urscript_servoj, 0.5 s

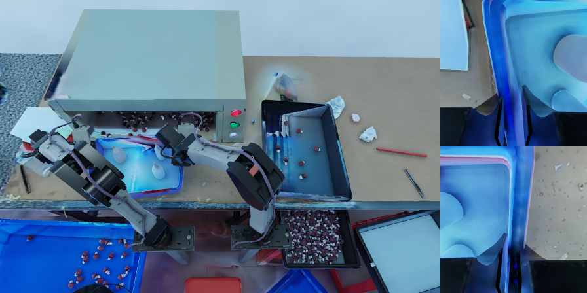R joints 50 100 67 -29 16 47, 273 117 71, 49 15 -86, 2 -99 -17, 10. L joints 54 110 81 -53 30 53, 263 428 71, 47 -21 -86, -7 -98 20, 18. Camera -159 -4 926, 50 -3 -87, -3 -100 2
servoj([0.8668, 1.7538, 1.1683, -0.5122, 0.2789, 0.8211]) # right
rq_move(227) # right
servoj([0.9394, 1.9214, 1.4114, -0.9319, 0.5284, 0.9261]) # left
rq_move(204) # left

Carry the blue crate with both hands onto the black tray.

servoj([0.8228, 1.4982, 1.0561, -0.6543, 0.2572, 0.7928]) # right
rq_move(255) # right
servoj([0.8951, 1.6872, 1.2767, -1.0128, 0.5196, 0.8878]) # left
rq_move(255) # left
